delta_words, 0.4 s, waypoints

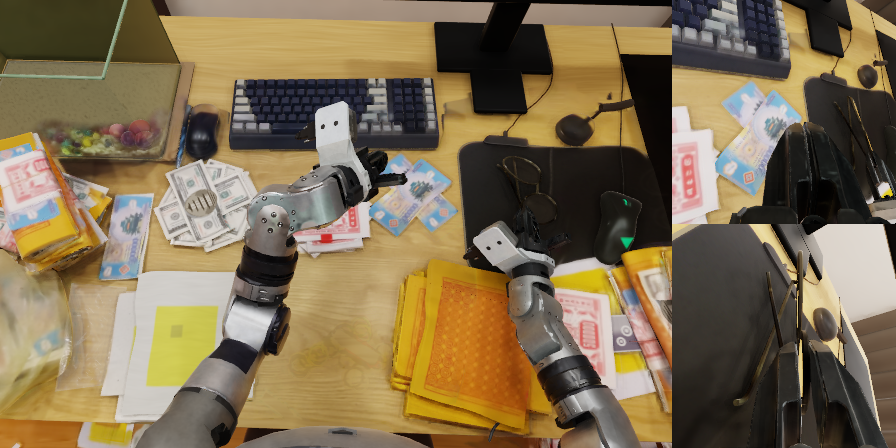R 300 641 285, 18 25 95, 50 -85 13, 6. L 63 531 319, 52 55 66, 81 -55 -18, 0. Camera 701, 0 92 38, 100 0 0

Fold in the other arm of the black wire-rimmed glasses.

R right 2 down 1 tipnear 1 cw 1 close 6 L away 1 tipaway 0
